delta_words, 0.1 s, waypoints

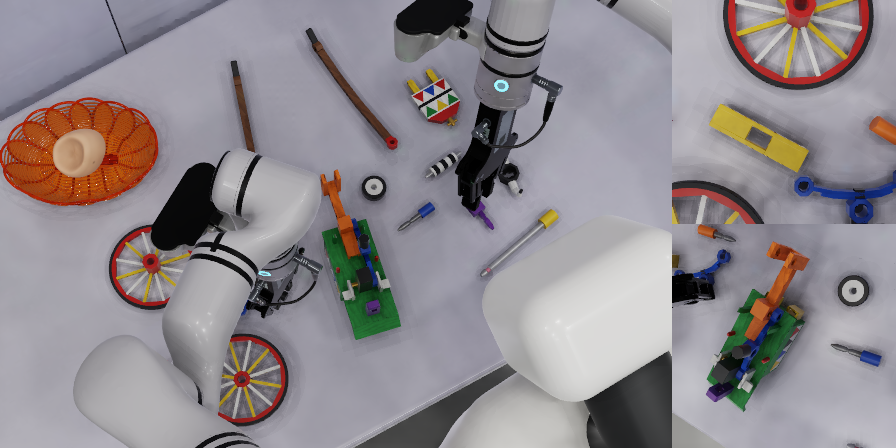R 153 1075 411, -7 91 -42, 59 38 71, 21. L -66 1182 329, 0 100 0, 48 0 88, 19. Camera 1205, 0 94 33, 100 0 0

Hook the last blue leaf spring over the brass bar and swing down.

R right 0 tipaway 0 open 1 L right 3 down 7 away 1 tipaway 0 close 1
